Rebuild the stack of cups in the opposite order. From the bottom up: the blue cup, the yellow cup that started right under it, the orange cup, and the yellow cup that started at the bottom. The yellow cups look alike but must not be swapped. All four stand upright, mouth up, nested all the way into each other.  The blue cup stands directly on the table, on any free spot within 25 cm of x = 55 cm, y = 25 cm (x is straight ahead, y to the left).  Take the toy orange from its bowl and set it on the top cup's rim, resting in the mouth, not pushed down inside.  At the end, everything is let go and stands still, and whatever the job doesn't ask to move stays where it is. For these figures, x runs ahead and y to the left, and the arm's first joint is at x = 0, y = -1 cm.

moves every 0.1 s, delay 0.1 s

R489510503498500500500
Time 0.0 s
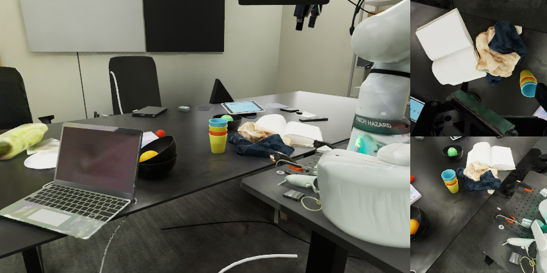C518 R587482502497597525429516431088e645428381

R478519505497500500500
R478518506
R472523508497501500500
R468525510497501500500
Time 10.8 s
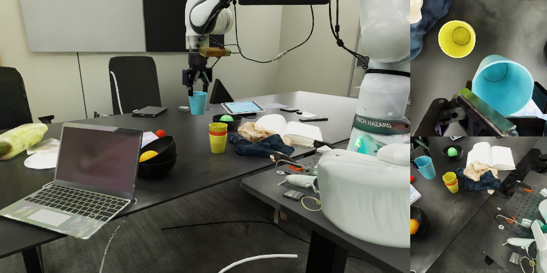C518 R490542515499600501431501428078e580424455

R467521491
R465527491
R473523493
R481530495
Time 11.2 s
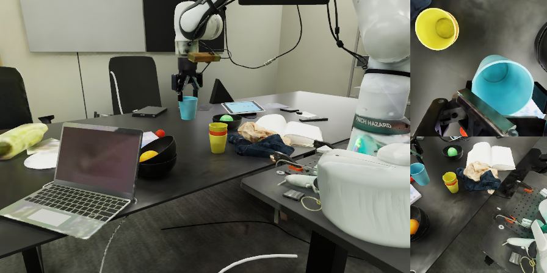C518 R480547512499600501431500428078e574430458

R489536498
R493542499
R494535500
R495538500
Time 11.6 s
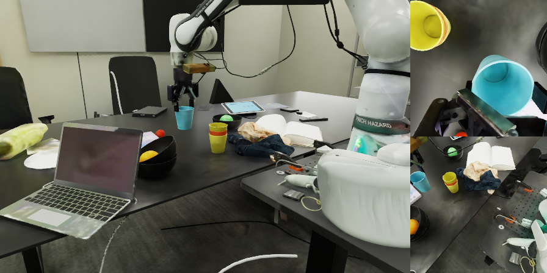C518 R477558511501600499431500428078e569435461

R495539501
R496542501
R496536501
R496533501
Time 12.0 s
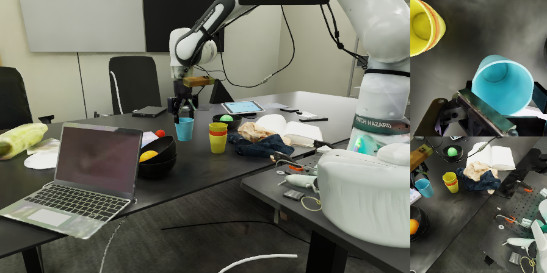C518 R477570511501600499431500428078e565441464

R496528501
R496523501
R496520501
R496517501
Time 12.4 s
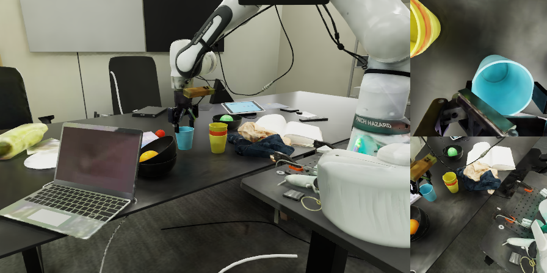C518 R477579511501600499431500428078e562446466

R497514501
R497511501
R497510501
R497510501
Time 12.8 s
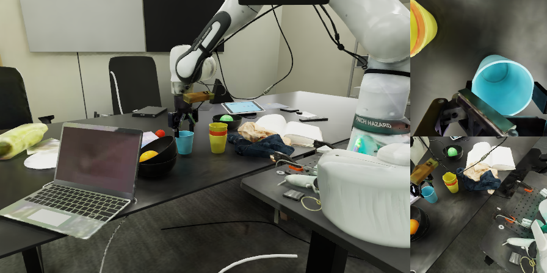C518 R477583511501600499431500428078e561448466

R497510501
R498508501
R498505501
R498502501
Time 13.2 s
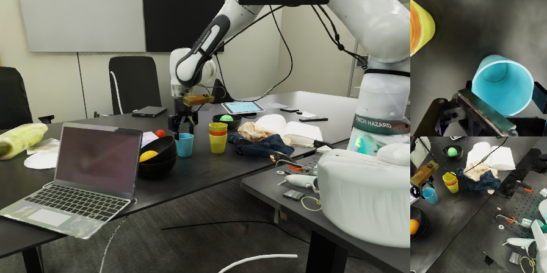C518 R477585511501600499431500428078e560450467

R498500501
R498500501
hold
hold
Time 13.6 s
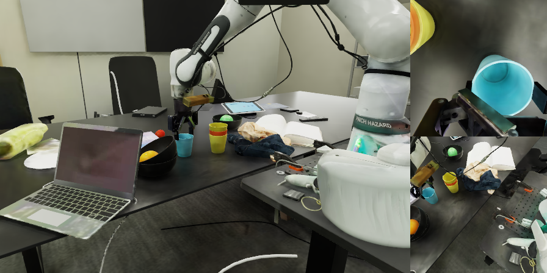C518 R476586511500600499431499428078e560450467

hold
hold
R500500500501500501514
R500500500501500501510
R500487499500500500510
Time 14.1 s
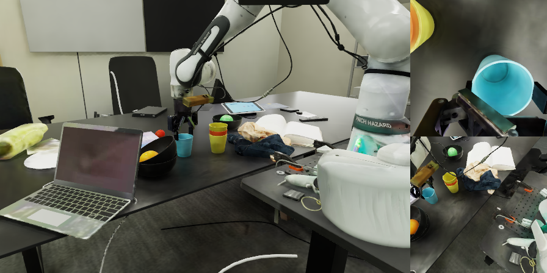C518 R476586511500600500431499428082e560450467

R502475499500500500506
R513458501
R526443503
R543448504
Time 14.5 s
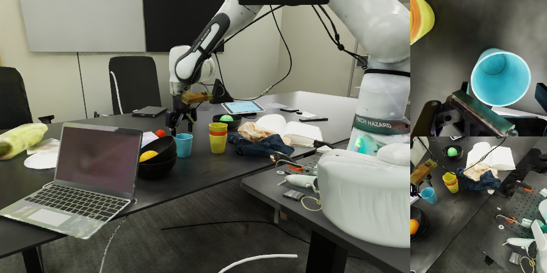C518 R474581513498600501431499428088e561448466

R557458504498500498500
R563471502497499498500
R566483501497498498500
R563489500497498499500
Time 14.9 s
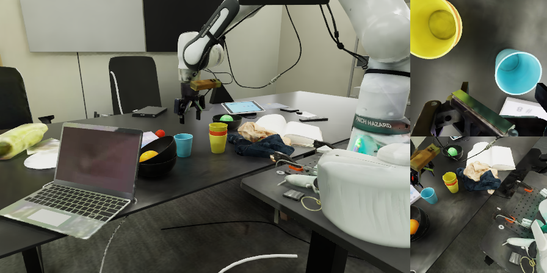C518 R487570519500600502429501429088e569438465

R558492499497497500500
R544493496498497501500
R538493495498498501500
R533493494498498501500
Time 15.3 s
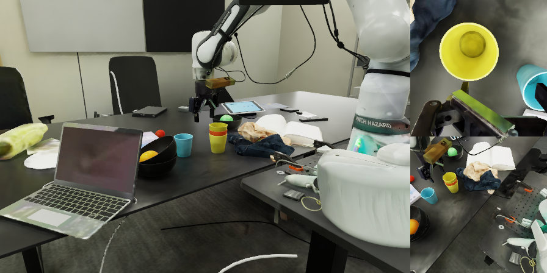C518 R500570521501600502429502429088e575433465

R531493494498498501500
R528493495498498502500
R525492495498498502500
R522493494498498502500
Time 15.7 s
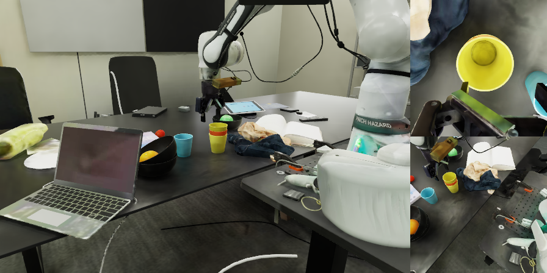C518 R506570522501600502429502429088e577431464

R520493494498498502500
R519493494498498502500
R519493494498498501500
R518493494498498501500
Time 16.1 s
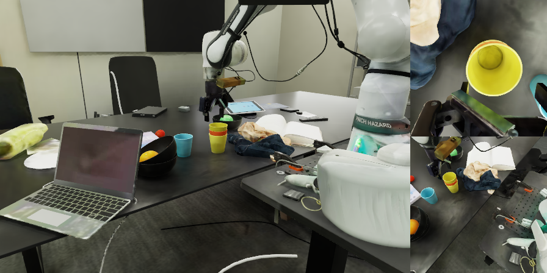C518 R509570523501600502429502429088e579430464

R515493493498498502500
R512494492498498502500
R510494492498498502500
R509494492498498502500
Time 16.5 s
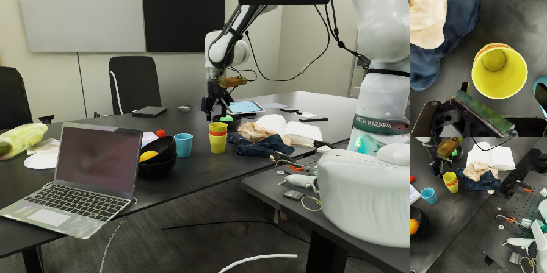C518 R511569523501600502429502429088e580429464

R508494492498498502500
R508494492498498502500
R508494492498498502500
R508494492498498501500
R508494493498498501500
R505495494
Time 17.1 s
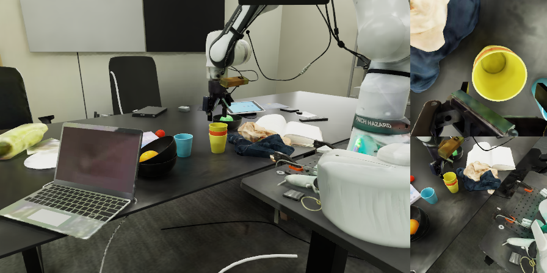C518 R512569523501600501430501429088e580429464

R503496495
R502498496
R502498496
R502499496
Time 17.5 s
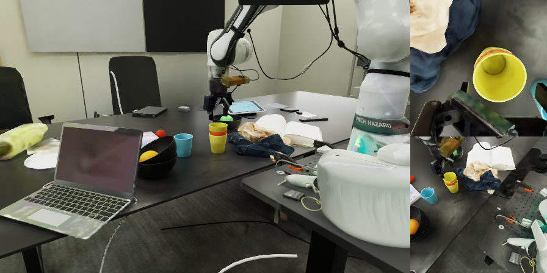C518 R513568522500600501430501428088e581428463

R501498496
R501498497
R501498497
R501498497
R501498497
R501498497
R501499497
R501499497
R501499498
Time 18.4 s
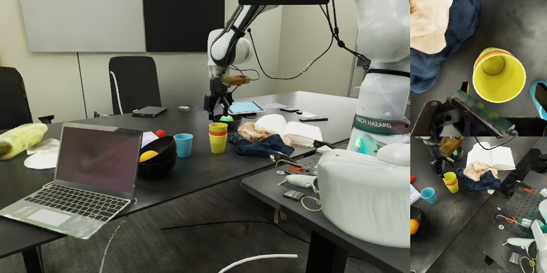C518 R513568522500600500431500428088e581428463

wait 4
R500507499
R500513499
R500516500
R498518501
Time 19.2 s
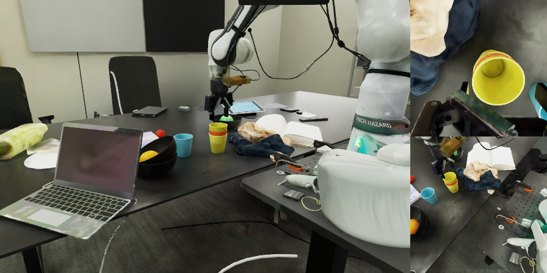C518 R513568521500600500431500428088e582428463

R497519503
R496519504
R496519504
R496519505
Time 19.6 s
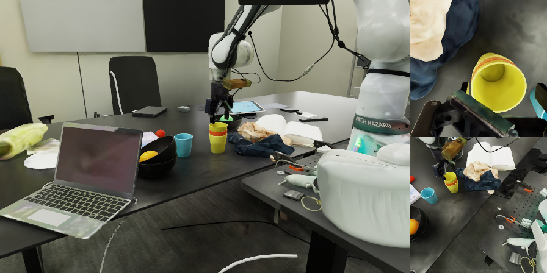C518 R514572520500600499431499428088e581429464

R496517505
R496514506
R496511506
R496509507
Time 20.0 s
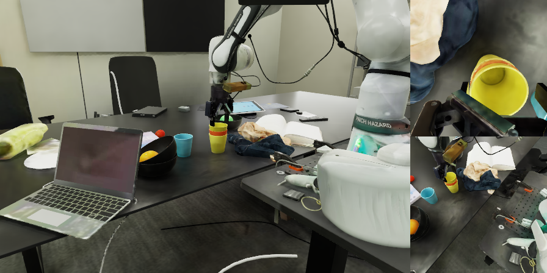C518 R514574520500600499431499428088e580430465

R496508507
R496508507
R496508507
R496508507
R497507507
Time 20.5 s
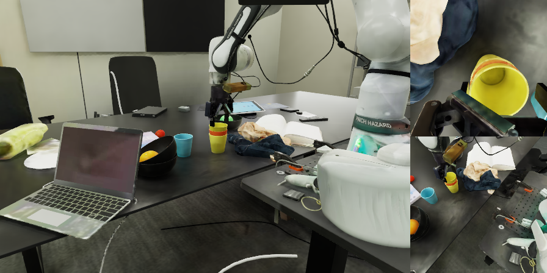C518 R514575520500600499431499428088e579430465

R497505506
R497503505
R498501503
R498500503
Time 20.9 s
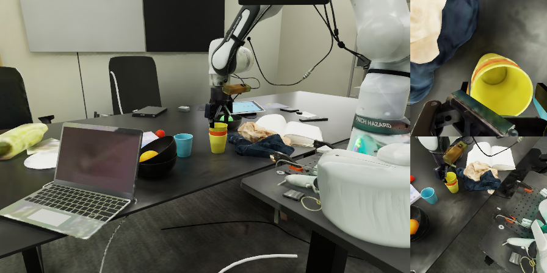C518 R513576521499600499430499428088e579431466

R498500502
R498500502
R499500502
R499500502
R499500502
R499500502
R499500502
R499500502
R499500502
hold
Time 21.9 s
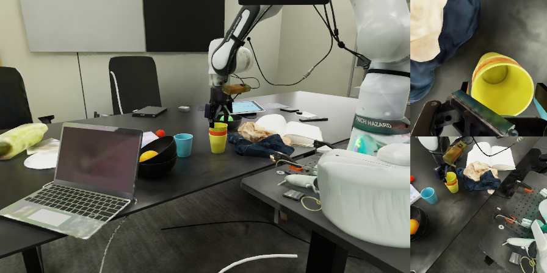C518 R513576521500600500431499428088e579432466

hold
hold
hold
R499500499500501500460
R500499499500501500460
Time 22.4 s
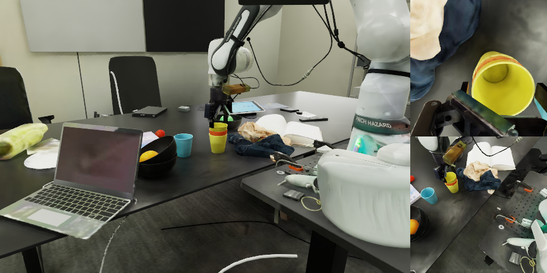C518 R513576521500600500431500427086e578432466

R500499499500501500460
R500499499500501500460
R503488497499501499460
R506476495498501498460
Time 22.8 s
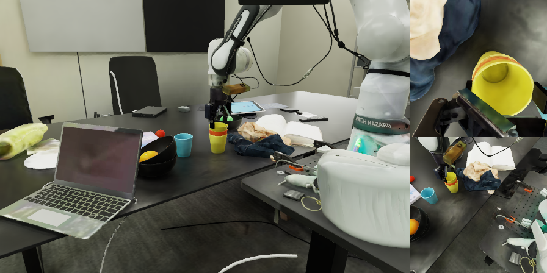C518 R513576521500600500431500427078e579431466

R506455494498501498490
R506436494498501498490
R496425490
R487422486
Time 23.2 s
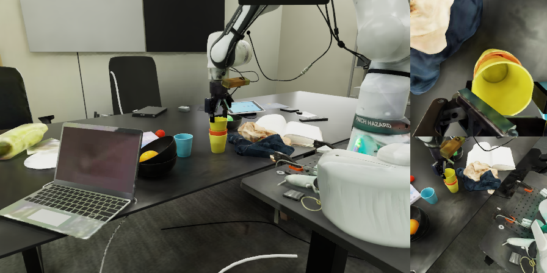C518 R513567523501600500431501427078e581428463

R475439480
R466458477
R463475477497501500490
R460488478497501500490
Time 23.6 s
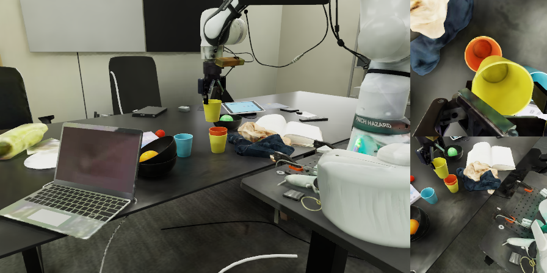C518 R505550520501600502432502427078e584423457

R457496481497501500490
R457500484497501500490
R455508485497501499490
R457513487497501499490
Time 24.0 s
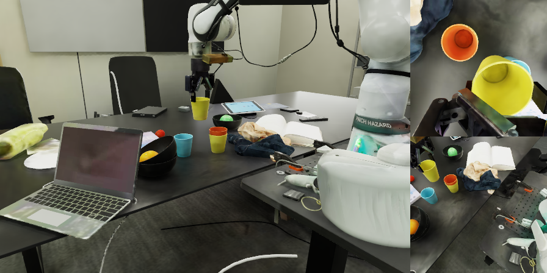C518 R492547515499600502432501427078e580425457

R460515488
R471513492
R480515495
R488516497
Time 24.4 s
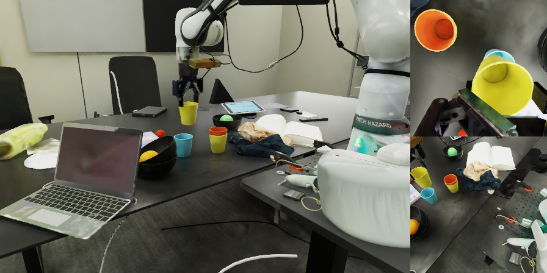C518 R480552512499600501431500427078e573431459

R492516497
R494515497
R494512497
R494510497500501500490
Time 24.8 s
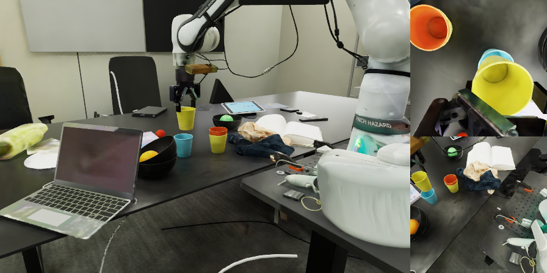C518 R479558511500600500431500427078e570434461

R493508498
R493508498
R494508498
R494507499
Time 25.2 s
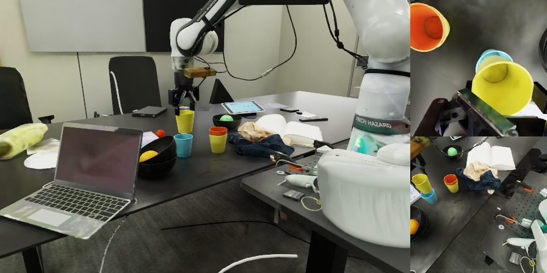C518 R478560511500600500431500428078e568436461

R495504500
R496502500
R497500500
R498499500
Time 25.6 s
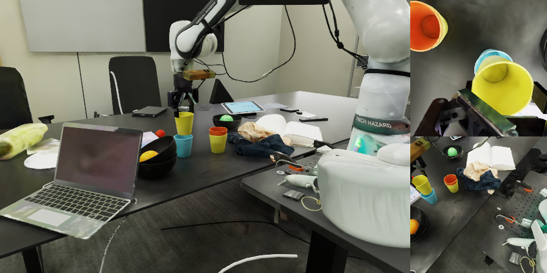C518 R477562511500600500431500428078e567437462

R498499500
R498499500
R498499499
R498499499
R498499499
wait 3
R499514499
R499528500
R499537500
R499532500
R499528501
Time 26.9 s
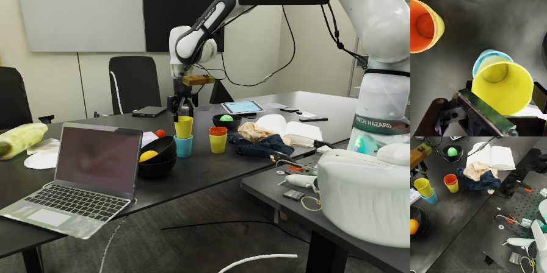C518 R477570510500600500431500428078e565440463

R498522502
R498518503
R498516502
R499514502
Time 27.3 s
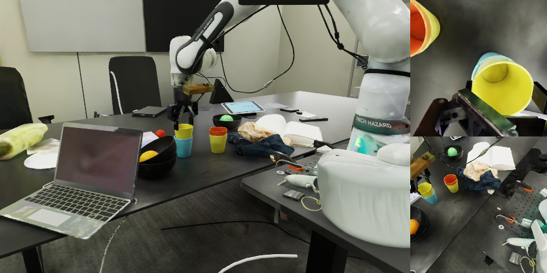C518 R477575510500600500431500428078e563444465

R499512502
R499511502
R499510502
R500510502
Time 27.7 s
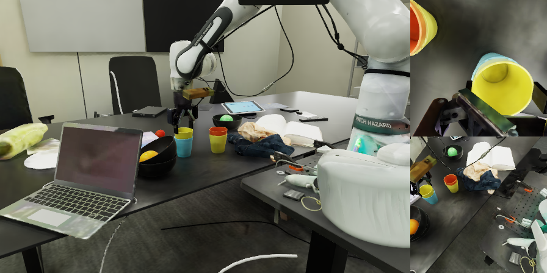C518 R476579510500600499431500428078e562446466

R500508502
R500505502
R500502502
R500501502
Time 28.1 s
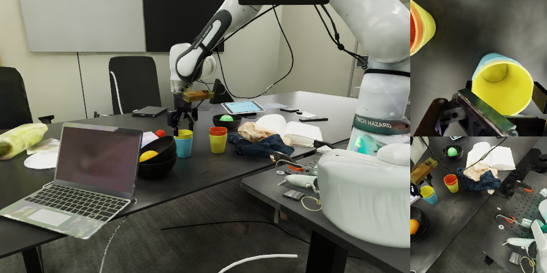C518 R476581510500600500431499428078e561447466

R500501502
R500501502
R501501501
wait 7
R501501500500500500514
R501501500500500500510
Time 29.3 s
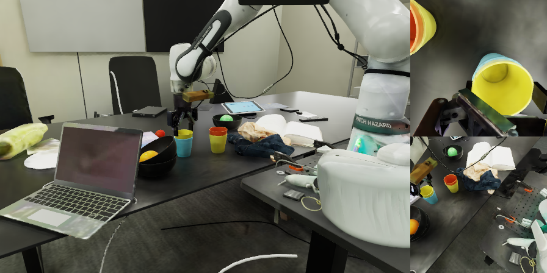C518 R476581511500600500431500428078e561447466

R501489500500500500510
R501476500500500500506
R515460504
R531447506
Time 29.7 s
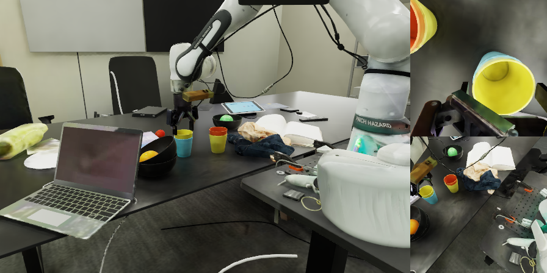C518 R475579512499600501430500428088e563445466

R547452507
R559462506498499498500
R564473503497498498500
R564484501497497499500
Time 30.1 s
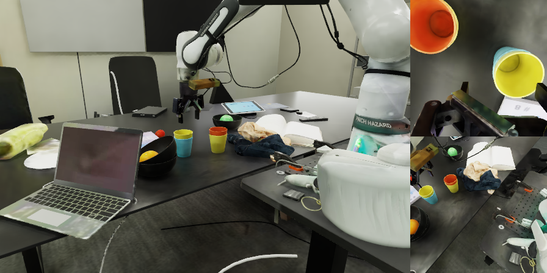C518 R484569518499600503429501430088e568439465

R561490500497497500500
R554493499497497501500
R542494496497497501500
R534498495498498501500
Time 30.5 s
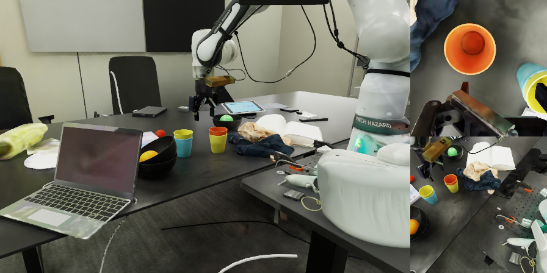C518 R501569522501600502429502429088e575433465

R527501494498498502500
R523503493498498502500
R520503494498497502500
R518501494498497502500
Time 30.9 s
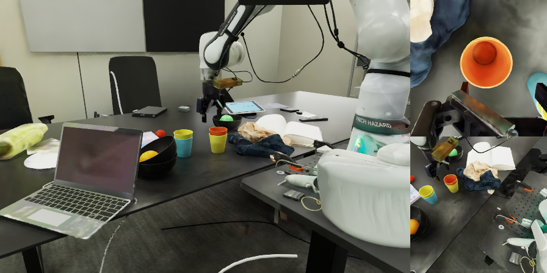C518 R507571522502600502429502429088e577432465

R515499495498498502500
R514498495498498502500
R513498495498498502500
R513499495498498502500
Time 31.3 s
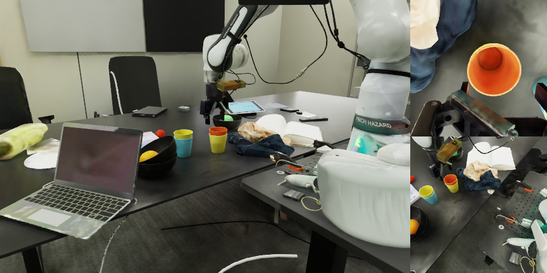C518 R509573523501600501429502429088e578432466

R512498495498498502500
R509497494498498502500
R507495494498498502500
R505494493498498502500
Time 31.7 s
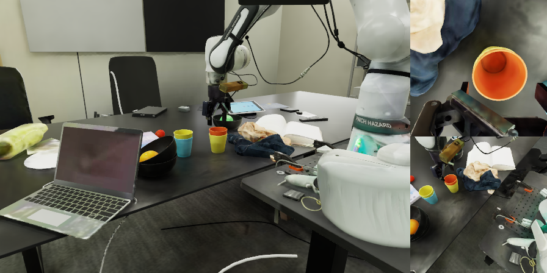C518 R511574523501600501429502429088e578432466

R505494493498498502500
R505494493498498502500
R505494493498498502500
R505494494
R503494495
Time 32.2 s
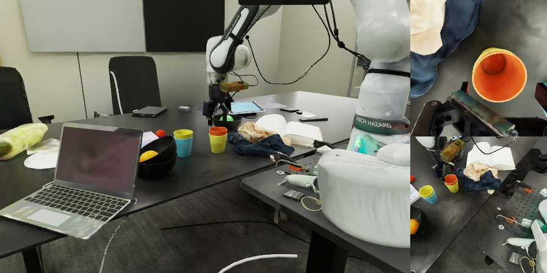C518 R512574523501600500430501429088e579431466

R501495496
R500497497
R499499498
R499501499
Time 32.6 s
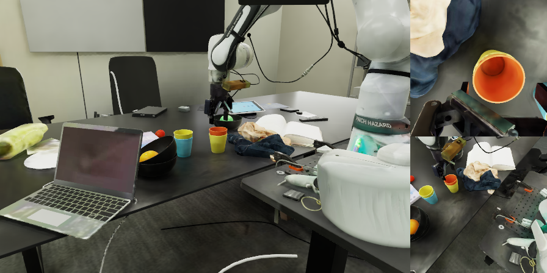C518 R513572522500600500431500428088e580430465

R498501499
R498501499
R498501500
R498501500
R498501500
R497501500
R497501500
R497501500
R498501500
R498501500
R498508500
R498513501
R498517501
R498520501
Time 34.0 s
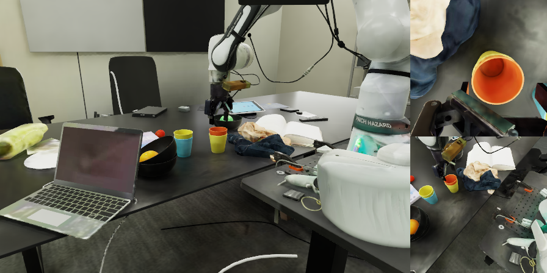C518 R513573521499600500431500428088e580430465

R498520502
R498520503
R498518504
R498518504
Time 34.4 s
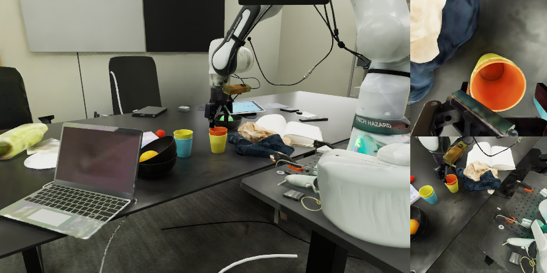C518 R513577520499600499431499428088e579432467

R497516505
R497513505
R497511506
R497509506
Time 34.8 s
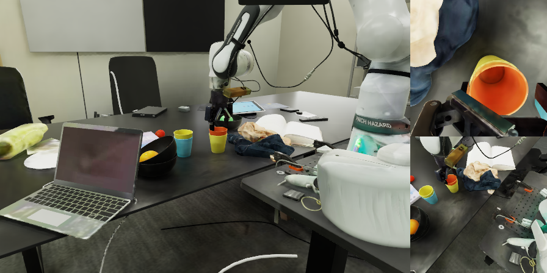C518 R513579520499600499431499428088e578433467

R497508506
R497507506
R497507506
R497507506
R497507506
R497507506
R497507506
R497506506
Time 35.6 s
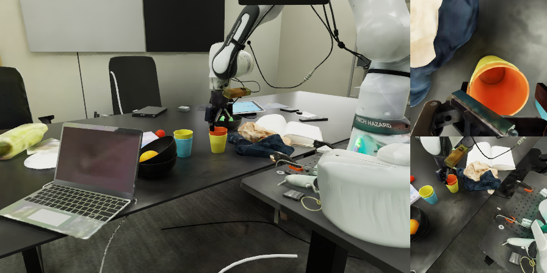C518 R513580521499600499430499428088e578433468

R497504504
R498502502
hold
hold
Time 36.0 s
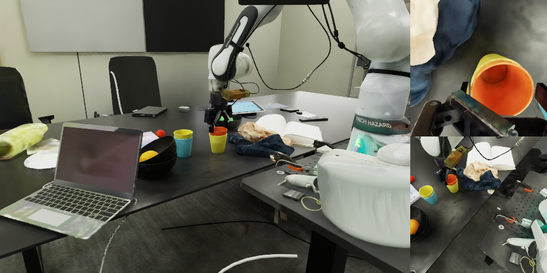C518 R513582522499600499430499428088e577435469

hold
hold
hold
hold
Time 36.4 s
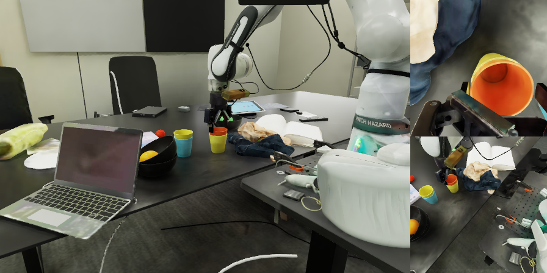C518 R512582522499600499431499428088e577435469

hold
hold
hold
hold
